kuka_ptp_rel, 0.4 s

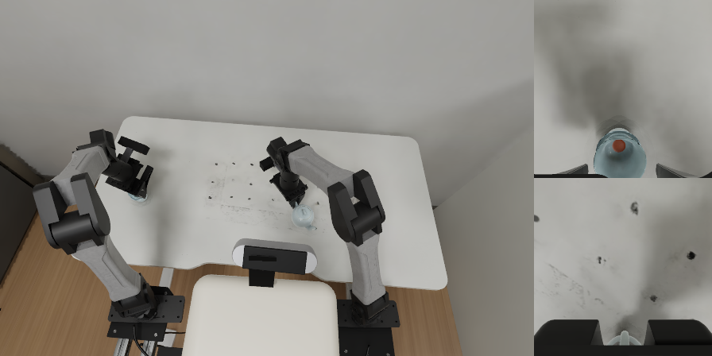R joints 30 124 95 -61 0 -4, 316 -118 62, -1 -1 -100, 56 -83 0, 8. L joints 19 110 77 -45 13 41, 348 411 69, 26 -15 -95, -39 -92 4, 74. Camera -95 -11 954, 50 -1 -87, 2 -100 3

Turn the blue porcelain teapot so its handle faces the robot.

R: PTP_REL {A1 5.04, A2 1.14, A3 1.90, A4 -0.48, A5 0.17, A6 -11.14}
R: GRIP(0.0)
L: PTP_REL {A1 0.36, A2 -1.42, A3 1.64, A4 -3.05, A5 0.16, A6 0.26}
L: GRIP(73.6)
